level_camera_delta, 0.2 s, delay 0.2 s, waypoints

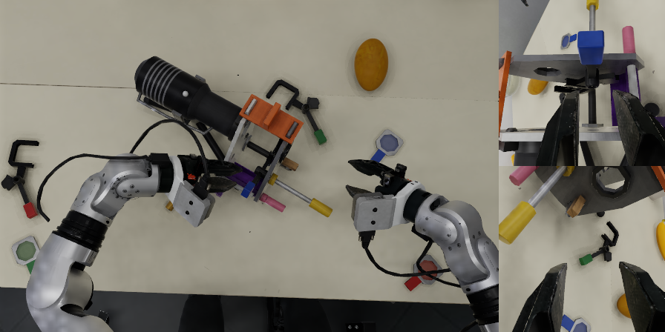R 165 689 159, -62 60 51, 0 -65 76, 38. L -27 703 162, 87 49 11, -34 74 -58, 24. Camera 840, 0 97 25, 100 0 0

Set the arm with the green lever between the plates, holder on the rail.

R524523520516488463499 L500499501499500500501
